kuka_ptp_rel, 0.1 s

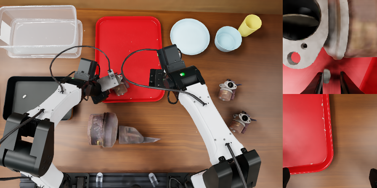R joints 19 102 84 -56 8 21, 377 -140 149, 30 -4 -95, -6 -100 2, 92. L joints -13 112 64 -26 19 47, 363 98 19, 15 -39 -91, -90 -43 4, 21. Camera 155 -10 877, 22 -4 -97, 0 -100 5

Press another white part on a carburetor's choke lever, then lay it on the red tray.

R: PTP_REL {A1 -1.52, A2 -0.95, A3 -1.17, A4 0.42, A5 -0.30, A6 -0.83}
R: GRIP(92.4)
L: PTP_REL {A1 0.32, A2 -1.74, A3 1.26, A4 -2.98, A5 0.22, A6 0.44}
L: GRIP(21.5)
